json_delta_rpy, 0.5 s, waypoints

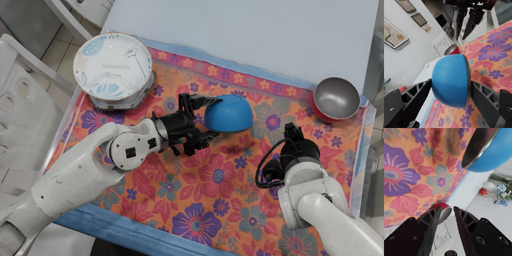R 484 -195 144, 73 6 -68, 53 57 63, 28. L 487 -3 132, 60 -72 -36, -72 -28 -64, 67. Camera 164 -27 942, 32 9 -94, 26 -96 0

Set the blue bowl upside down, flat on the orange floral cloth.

{"right": {"position": {"x": 81.3, "y": -92.3, "z": -10.3}, "rotation": {"roll": -10.7, "pitch": 27.9, "yaw": -19.9}, "grip": 0.36}, "left": {"position": {"x": 9.8, "y": -33.1, "z": -49.6}, "rotation": {"roll": 32.6, "pitch": -28.8, "yaw": -16.6}, "grip": 0.31}}
